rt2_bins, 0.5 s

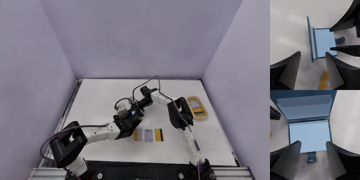R 386 41 24, -28 79 -54, 94 33 0, 56. L 310 93 79, 84 20 -50, 32 -93 16, 61. Camera -121 20 857, 66 1 -75, 0 -100 -1

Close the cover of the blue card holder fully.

0 140 94 147 132 150 123 194 132 123 126 127 127 137 90
